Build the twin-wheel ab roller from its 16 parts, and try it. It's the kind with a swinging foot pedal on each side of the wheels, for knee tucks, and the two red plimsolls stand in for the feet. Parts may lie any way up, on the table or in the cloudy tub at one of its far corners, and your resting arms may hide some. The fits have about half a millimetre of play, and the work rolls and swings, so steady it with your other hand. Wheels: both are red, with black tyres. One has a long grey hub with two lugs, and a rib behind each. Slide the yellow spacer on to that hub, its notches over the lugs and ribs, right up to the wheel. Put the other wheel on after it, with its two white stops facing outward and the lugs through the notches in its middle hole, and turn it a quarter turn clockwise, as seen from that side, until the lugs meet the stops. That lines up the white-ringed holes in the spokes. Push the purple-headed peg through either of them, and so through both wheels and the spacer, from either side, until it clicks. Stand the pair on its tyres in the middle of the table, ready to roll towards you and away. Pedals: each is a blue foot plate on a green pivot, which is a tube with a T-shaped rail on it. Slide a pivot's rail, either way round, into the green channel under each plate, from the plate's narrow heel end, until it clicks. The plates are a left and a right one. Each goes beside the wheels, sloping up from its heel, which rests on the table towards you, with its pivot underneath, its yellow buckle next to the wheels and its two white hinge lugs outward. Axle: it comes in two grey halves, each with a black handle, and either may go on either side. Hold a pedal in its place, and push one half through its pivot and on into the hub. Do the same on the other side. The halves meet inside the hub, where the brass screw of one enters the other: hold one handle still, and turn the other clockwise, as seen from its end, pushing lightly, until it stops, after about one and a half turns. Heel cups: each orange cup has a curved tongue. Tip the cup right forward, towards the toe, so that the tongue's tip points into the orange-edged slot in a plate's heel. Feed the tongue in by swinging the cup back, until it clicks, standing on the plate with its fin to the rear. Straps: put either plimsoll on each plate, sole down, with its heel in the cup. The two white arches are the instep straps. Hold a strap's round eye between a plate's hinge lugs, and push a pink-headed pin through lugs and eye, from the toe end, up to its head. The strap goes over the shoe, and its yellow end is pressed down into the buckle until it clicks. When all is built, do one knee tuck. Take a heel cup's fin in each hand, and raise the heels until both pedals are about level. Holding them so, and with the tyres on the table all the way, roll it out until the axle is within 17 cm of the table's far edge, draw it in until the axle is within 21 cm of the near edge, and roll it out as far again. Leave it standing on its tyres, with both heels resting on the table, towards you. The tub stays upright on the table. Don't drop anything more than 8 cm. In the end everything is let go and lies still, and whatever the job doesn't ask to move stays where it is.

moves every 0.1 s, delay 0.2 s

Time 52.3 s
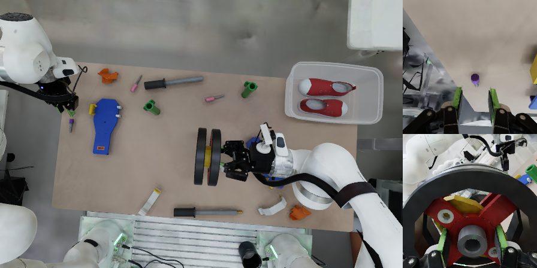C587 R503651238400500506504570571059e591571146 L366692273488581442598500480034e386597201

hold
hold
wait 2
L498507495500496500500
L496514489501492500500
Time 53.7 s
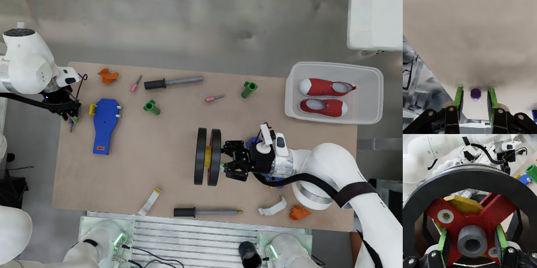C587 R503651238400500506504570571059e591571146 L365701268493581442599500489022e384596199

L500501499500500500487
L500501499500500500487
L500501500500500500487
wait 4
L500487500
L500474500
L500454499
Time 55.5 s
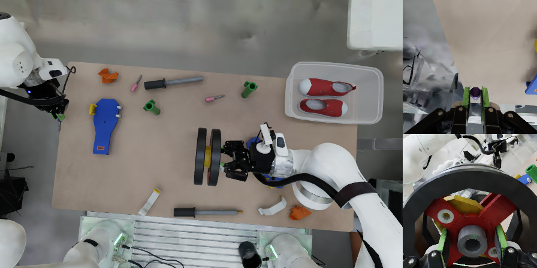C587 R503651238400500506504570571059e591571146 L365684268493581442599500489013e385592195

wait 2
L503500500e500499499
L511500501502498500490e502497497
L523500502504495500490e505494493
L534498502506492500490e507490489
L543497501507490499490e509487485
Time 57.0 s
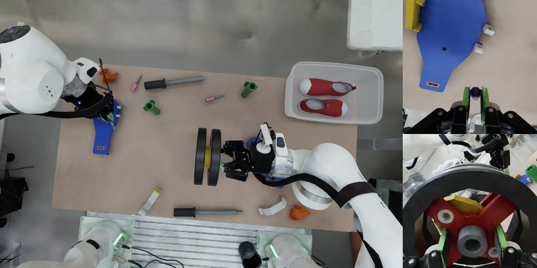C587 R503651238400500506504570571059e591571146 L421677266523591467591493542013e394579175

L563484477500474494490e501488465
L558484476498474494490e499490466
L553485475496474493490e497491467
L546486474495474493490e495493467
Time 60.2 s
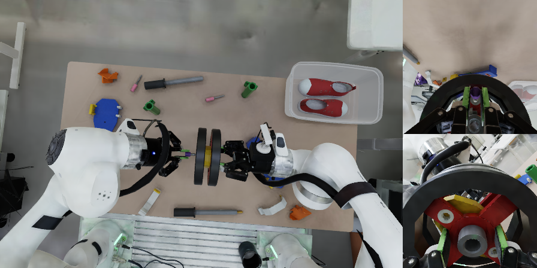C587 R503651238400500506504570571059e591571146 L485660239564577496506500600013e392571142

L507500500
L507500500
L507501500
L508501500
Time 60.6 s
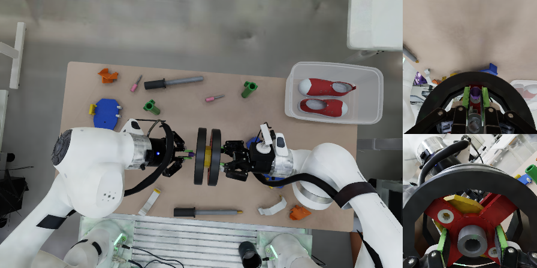C587 R503651238400500506504570571059e591571146 L488660239564577496506500600013e393571143

L508500500
L508500500
L508500499
L508501500
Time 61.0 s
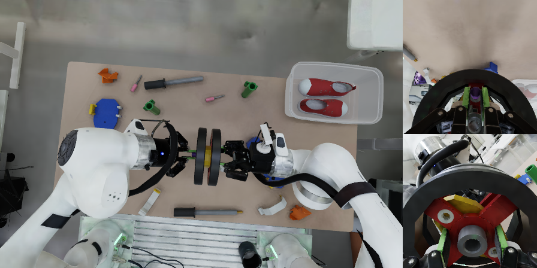C587 R503651238400500506504570571059e591571146 L491660238564577496506500600013e394571144

L508500499
L508501500
L509500499
L510500499
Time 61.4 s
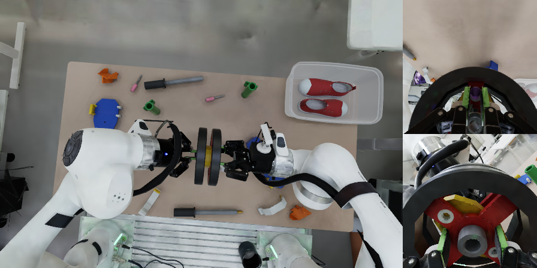C587 R503651238400500506504570571059e591571146 L492660238564577496506499600013e395571145

L506500500
L504500500
L504500500
L504500500
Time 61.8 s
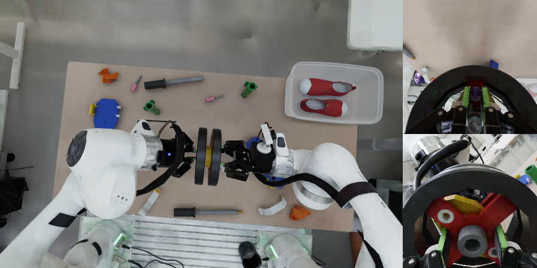C587 R503651238400500506504570571059e591571146 L494661238564577496506500600013e395571146

L504500500
L504500500
L504500500
L504500500
L504499500500501500514
L504499500500501500509
L504499500500501500509
L502501499
hold
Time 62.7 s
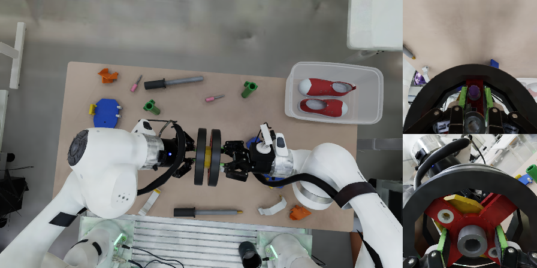C587 R503651237400500506504570571059e591571146 L495660238564577496507500600022e395571146

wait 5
L494494501
L488488501
L480480501500499500525
L477477501500499500525
L472472500500500501522
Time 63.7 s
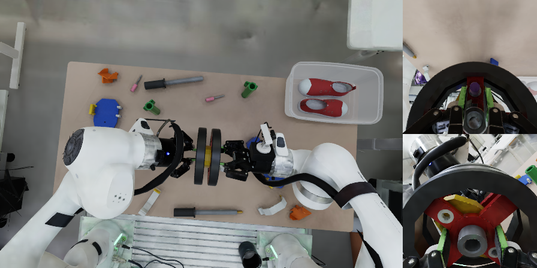C587 R503651238400500506504570571059e591571146 L491656239564577496507499600024e393571143

L468468500499500501513
L478478500
L493495499
L502506500
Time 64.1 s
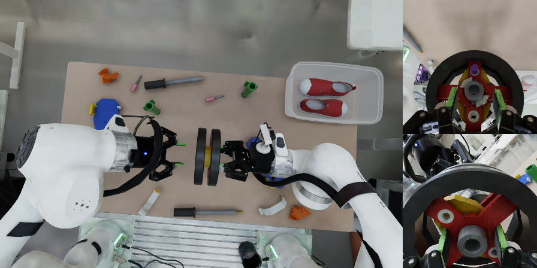C587 R503651238400500506504570571059e591571146 L481643239564577497506499600047e390571138

L500502501
L497498500
L497500499
L498501499
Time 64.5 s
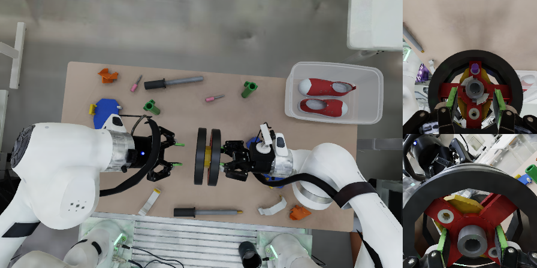C587 R503651238400500506504570571059e591571146 L482645239564577496506499600047e389571137

hold
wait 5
R499515502
R498530503
R498540505
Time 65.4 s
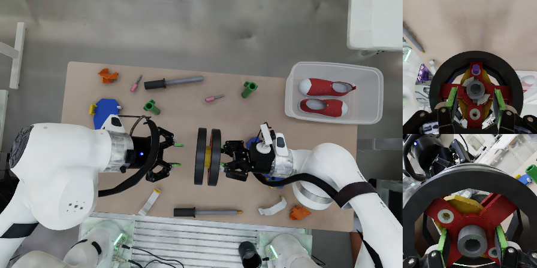C587 R503652238400500506504570571059e590572149 L481645239564577496506500600047e389571137

R498525504
R499520504
R499523503
R498531503
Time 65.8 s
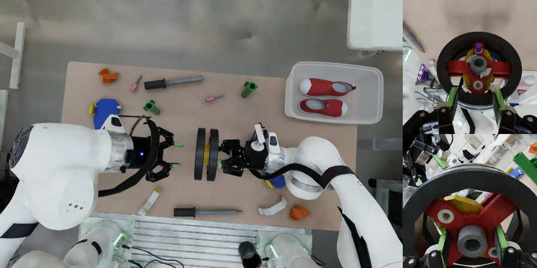C587 R502664239400500506504570571059e587576159 L481645239564577496506500600047e389571137

R498526504
R499510503
R499508502
R499511500
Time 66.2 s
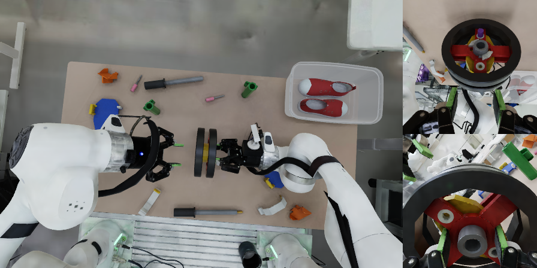C587 R502675240400500506504570571059e584579166 L481645239564577496506500600047e389571137

R499514500
R499510501
R499504501
R499505500
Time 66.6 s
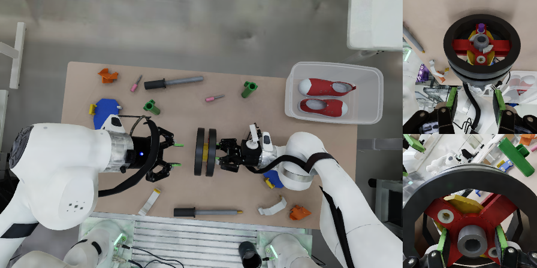C587 R502679240400500506504570571059e583580169 L481645239564577496506500600047e389571137

R499507500
R499509500
R499508500
R499505500
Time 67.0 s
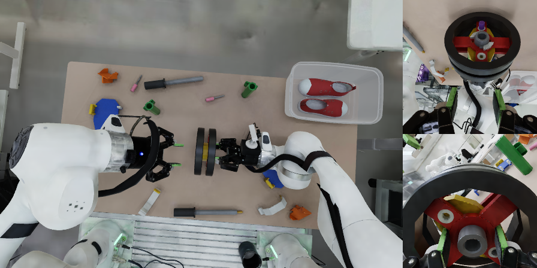C587 R502681240400500506504570571059e583581170 L481645239564577496506500600047e389571137

R500502500
R500502500
R499502499
R499502499
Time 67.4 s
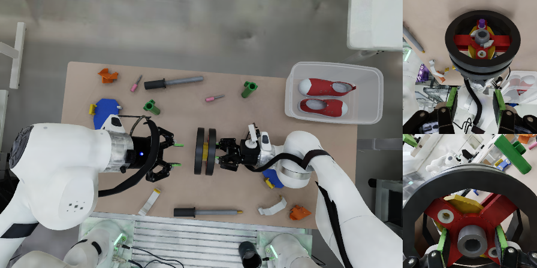C587 R502682240400499506504570571059e582582171 L481645239564577496506500600047e389571137

R499502499
R500502499
R500502499
R499502500
R500502500
R500502500
R500502500
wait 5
R500502500500500499514
R500502500500500499510
R500502500500500499510
hold
hold
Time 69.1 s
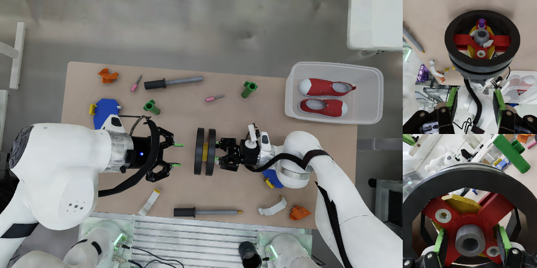C587 R501683240400500506505570571068e582582171 L481645239564577496506500600047e389571137

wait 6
R514494498500500501508
R525489498500500501508
R525489499500500501506
R517491498
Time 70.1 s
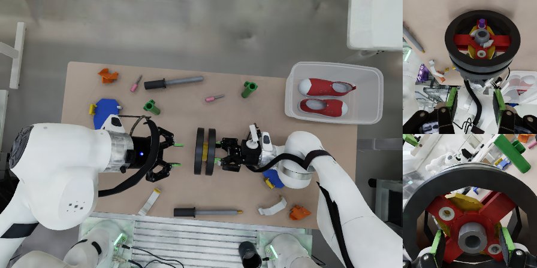C587 R507680240400499506504570571077e584581170 L481645239564577496506500600047e389571137

R511493497
R515491499
R514492499
R509495498
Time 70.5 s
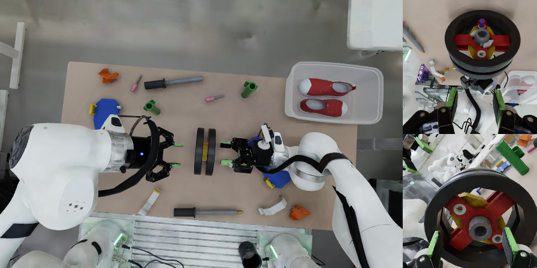C587 R513676240400499506504570571077e587579167 L481645239564577496506500600047e389571137

R506497499
R507496500
R507496500
R507496499
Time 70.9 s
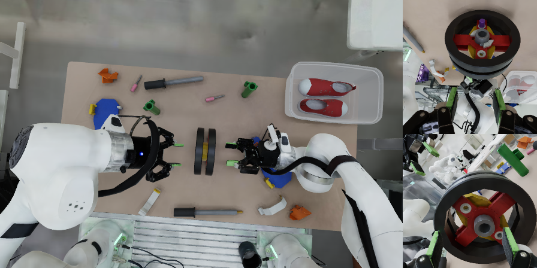C587 R517675240400499506504570571077e589578165 L481645239564577496506500600047e389571137

R506496499
R504498499
R502499500
hold
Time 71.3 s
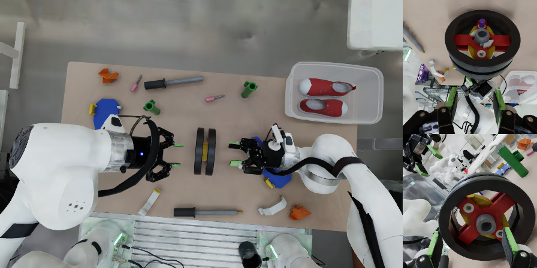C587 R519673239400499506504570571077e590577164 L481645239564577496506500600047e389571137

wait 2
R500488500 L500500500513516499500
R500475500 L500500500526531498500
R500468500 L500500501529535497500
R500471499 L499501501529535498500
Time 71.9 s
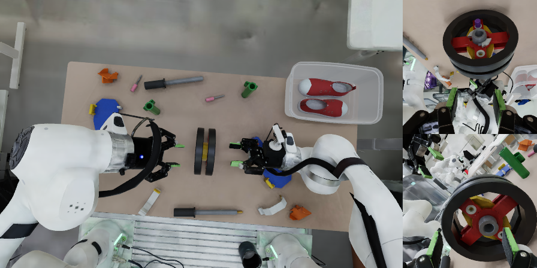C587 R519668239400498505503570571077e591576161 L482645239563577496530480593047e388571137

R499486499480500501500 L499501501528535498500
R499498499461500502500 L499500500528535497500
R500503501457500503500 L499500501528535497500
R499501501457500503500 L500501501529534497500
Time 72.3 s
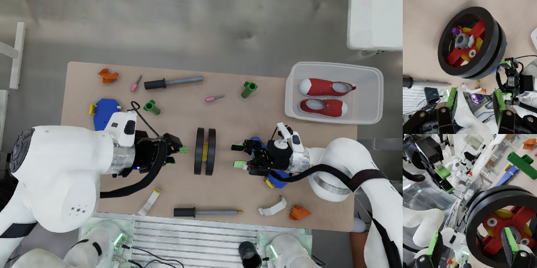C587 R519660239400499506502588547077e593573153 L481645239563577496569446548047e387571137

R499500501456500503500 L500501500529535498500
R499500501456500503500 L500501500529535498500
R499500501457500503500 L499500500528535497500
R499500501457500503500 L499500500528535497500
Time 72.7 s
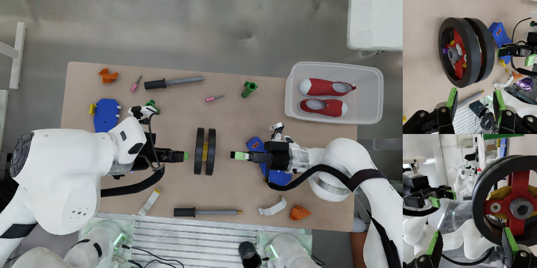C587 R519661239400499506498598481077e593573154 L481645239563578496575438479047e385571138

R499500501457499503500 L499501500529535497500
R499500500457499504500 L500500501529535497500
R499500501457500504500 L500501500529535497500
R500500501457500503500 L500501501528534498500
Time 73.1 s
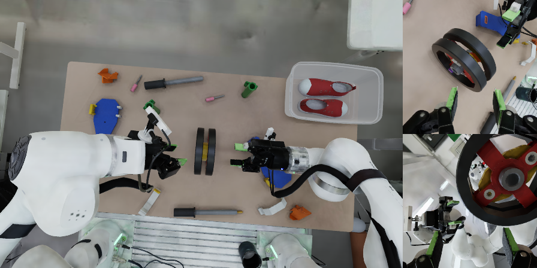C587 R519661239400499506495564423077e593573154 L481645239563577496545459420047e382571138

R505504502472505497500 L495504506517523502500
R510508502487508489500 L491507512507512507500
R512509499491509486500 L489508517504510509500
R510508498491509487500 L491507516504510509500
